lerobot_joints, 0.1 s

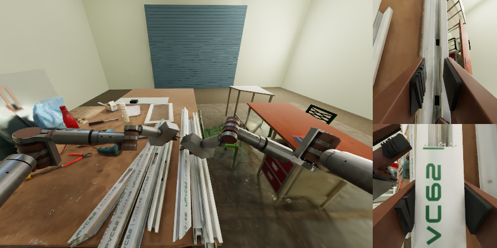R joints -22 71 31 -90 48 65 87, 665 4 145, 50 58 -65, -1 -74 -67, 40. L joints -3 63 11 -93 -46 38 -121, 742 54 176, 58 -58 -57, 1 -70 71, 20. Torso joints 348. Base. Camera 145 0 607, 87 0 -50, -1 -100 0
{"right_j1.pos": -21.5, "right_j2.pos": 71.0, "right_j3.pos": 30.7, "right_j4.pos": -90.4, "right_j5.pos": 48.0, "right_j6.pos": 64.8, "right_j7.pos": 87.2, "right_grip.pos": 56, "left_j1.pos": -2.9, "left_j2.pos": 63.0, "left_j3.pos": 11.2, "left_j4.pos": -93.5, "left_j5.pos": -45.5, "left_j6.pos": 38.0, "left_j7.pos": -121.3, "left_grip.pos": 27, "t1.pos": 348.2, "forward.pos": 0.0, "left.pos": 0.0, "turn_left.pos": 0.0}

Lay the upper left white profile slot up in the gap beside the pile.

{"right_j1.pos": -19.6, "right_j2.pos": 74.1, "right_j3.pos": 29.0, "right_j4.pos": -88.0, "right_j5.pos": 47.1, "right_j6.pos": 69.2, "right_j7.pos": 86.8, "right_grip.pos": 0, "left_j1.pos": -4.5, "left_j2.pos": 62.6, "left_j3.pos": 11.3, "left_j4.pos": -93.8, "left_j5.pos": -48.9, "left_j6.pos": 40.1, "left_j7.pos": -121.3, "left_grip.pos": 27, "t1.pos": 348.2, "forward.pos": 0.0, "left.pos": 0.0, "turn_left.pos": 0.0}
